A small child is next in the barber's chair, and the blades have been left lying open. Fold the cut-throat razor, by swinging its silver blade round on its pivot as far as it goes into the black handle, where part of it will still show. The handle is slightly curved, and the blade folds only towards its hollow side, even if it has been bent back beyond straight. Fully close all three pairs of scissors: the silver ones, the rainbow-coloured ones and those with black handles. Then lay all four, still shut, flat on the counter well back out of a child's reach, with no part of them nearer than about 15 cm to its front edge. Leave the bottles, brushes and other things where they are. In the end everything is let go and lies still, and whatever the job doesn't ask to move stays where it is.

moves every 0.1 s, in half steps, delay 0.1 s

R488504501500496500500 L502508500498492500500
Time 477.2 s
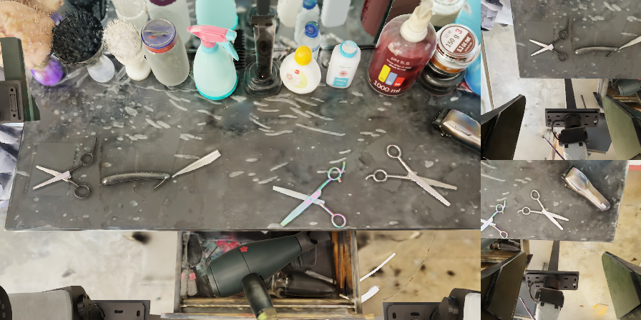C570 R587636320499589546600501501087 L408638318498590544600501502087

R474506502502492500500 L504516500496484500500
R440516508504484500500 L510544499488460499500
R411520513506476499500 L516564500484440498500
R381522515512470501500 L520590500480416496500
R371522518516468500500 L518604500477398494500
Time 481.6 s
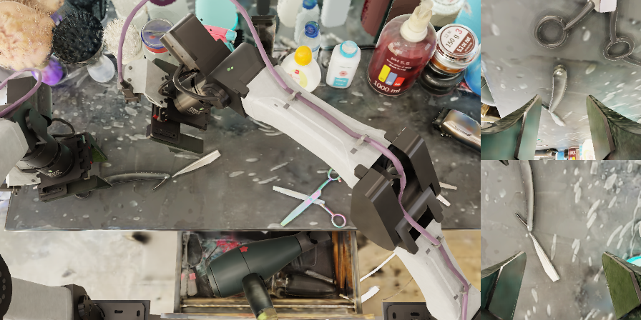C570 R458685335433574500502502600087 L425702313509600498477504597050

R510550499504502500460 L503528492502500502493
R514576499504504500460 L503532492
R510568501508504503462 L500526504
R497524512515504511468 L500516516508500503500
R490502521519504512486 L498516518508500503500
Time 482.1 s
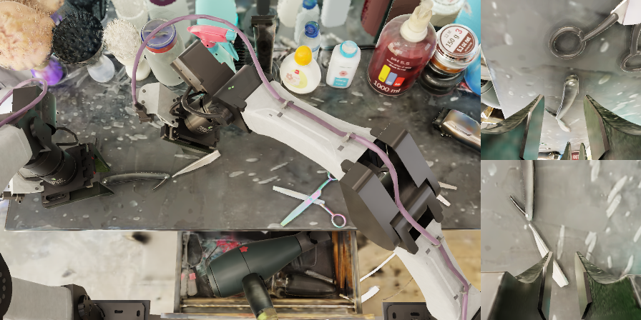C570 R462702331437577496502506600018 L426705310509599495477507597044

R490494523519504512500 L499516514508500501500
R492496519517504510500 L499518512506500501500
R497500514515504509500 L499516512506500501500
R498496516513504507500 L499514512506500501500
R497494514513504505500 L499514512508500501500
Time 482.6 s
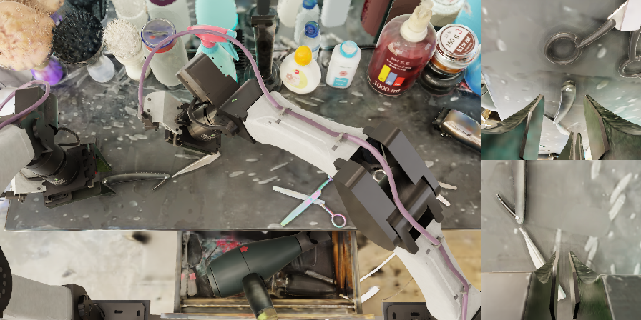C570 R461707332434575499502503600010 L426707311509599496477506597044

R497488514513504505500 L499512510506500501500
R501496512510504503500 L499514510506500501500
R503502510508504501500 L499514512506500501500
R503504510508504501500 L499514512506500501500
R503506510508504501500 L499512510506500501500
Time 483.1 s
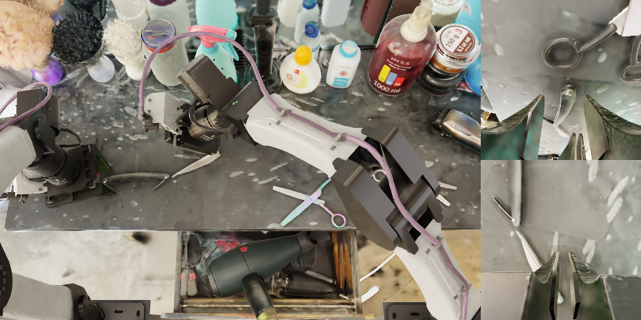C570 R460708333432574500502501600010 L426709311509599496477506597044

R505508508508504499500 L499512510506500501500
R507508507506504499500 L501512510506500501500
R507506507506504499500 L499510510506500501500
R507506507506504499500 L499508510506500501500
R507506507506504499500 L501506510506500501500
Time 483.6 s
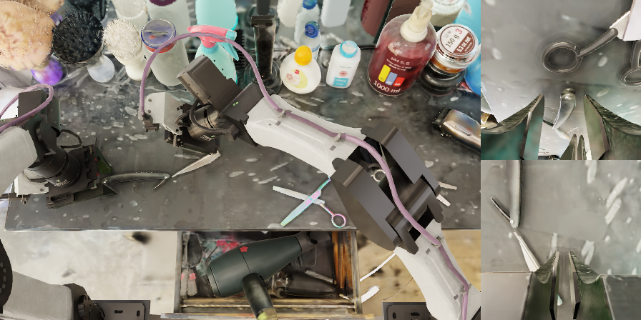C570 R460708333432573500502501600010 L426710311509599496477506597044

R507506507506504499500 L501506510506500501500
R505502508506504499500 L499506510506500501500
R503496508506504499500 L501506508
R504496504 L501502508
R506496499 L500502504
